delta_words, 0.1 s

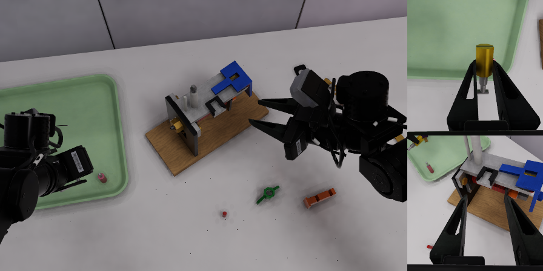R 95 726 315, -87 33 38, 44 13 89, 37. L -231 811 250, 10 90 43, 92 -24 31, 15. Camera 912, 0 93 36, 100 0 0

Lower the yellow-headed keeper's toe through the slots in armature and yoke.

R left 1 up 26 near 12 ccw 7 tipleft 5 open 1 L right 24 up 23 near 1 tipaway 7 cw 7 tipright 3 close 15
